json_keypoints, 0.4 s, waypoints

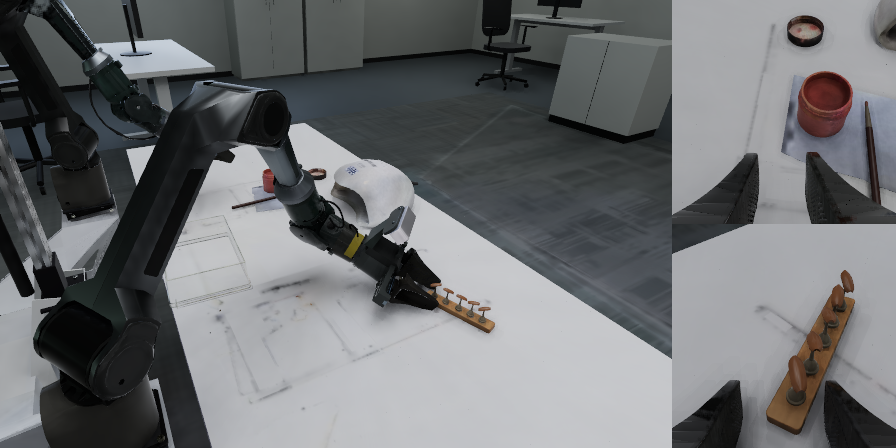R 456 -250 13, 61 -65 -45, -73 -69 0, 44. L 288 282 103, 79 9 -61, 11 -99 0, 25. Camera 58 -661 458, 42 76 -50, 88 -48 0
{"right": {"points": [382.3, -172.5, 67.8, 479.3, -228.0, 13.5, 432.4, -272.2, 13.2]}, "left": {"points": [193.4, 271.5, 176.6, 290.3, 260.1, 103.3, 285.3, 304.4, 103.4]}}

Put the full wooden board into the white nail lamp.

{"right": {"points": [374.6, -179.7, 65.9, 471.7, -235.6, 11.8, 423.7, -280.2, 11.6]}, "left": {"points": [193.4, 271.4, 176.6, 290.4, 259.3, 103.3, 285.3, 304.9, 103.4]}}
